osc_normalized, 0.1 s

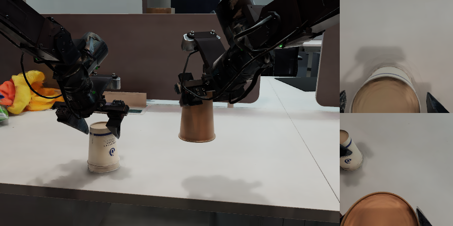R 320 -35 180, 60 53 -60, 66 -75 0, 57. L 377 183 85, 53 -10 -84, -18 -98 1, 74. Camera -325 -90 339, 95 16 -27, 16 -99 0

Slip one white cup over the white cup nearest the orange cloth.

[0.029, 0.116, 0.008, 0.002, -0.003, 0.007, -0.25, -0.096, 0.075, 0.080, -0.026, -0.087, -0.032, -0.70]
